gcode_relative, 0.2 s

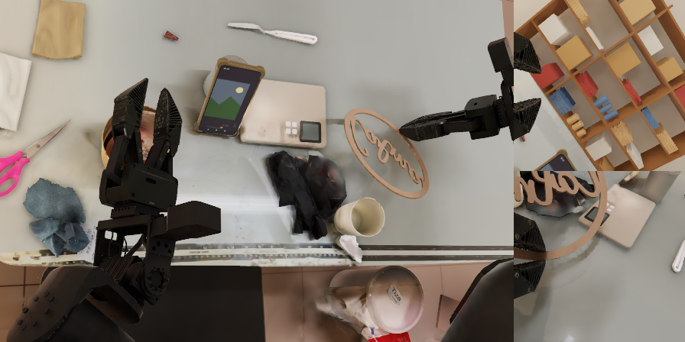R 359 -397 73, -1 58 -82, 48 -71 -51, 11. L 365 108 213, 98 -15 -12, -19 -82 -54, 32. Camera 150 200 866, 15 -34 -93, -5 -94 33

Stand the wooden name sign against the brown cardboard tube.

T1 G91 G1 X-7.7 Y23.2 Z5.8 A1.9 B3.2 C0.9 S0.0
T2 G91 G1 X-18.1 Y-17.8 Z6.9 A3.1 B-5.5 C-2.0 S30.9
